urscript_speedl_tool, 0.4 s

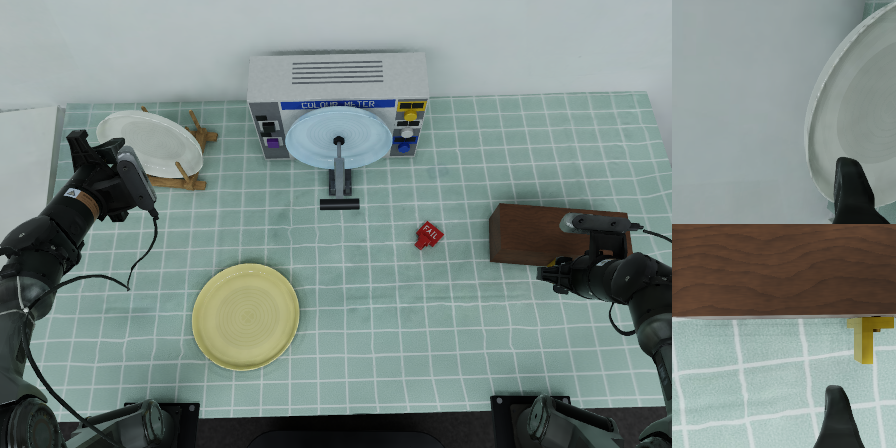R 353 766 227, 3 94 34, 99 1 -11, 35. L -343 649 388, 7 47 88, 12 87 -47, 26. Camera 858, -2 92 38, 100 2 0

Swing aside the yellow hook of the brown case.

speedl(in_tool([0.000, 0.000, 0.000, 0.00, 0.00, 0.00]), a=5) # right
rq_move(167) # right
speedl(in_tool([-0.019, -0.028, 0.043, -0.05, 0.06, 0.30]), a=5) # left
rq_move(188) # left
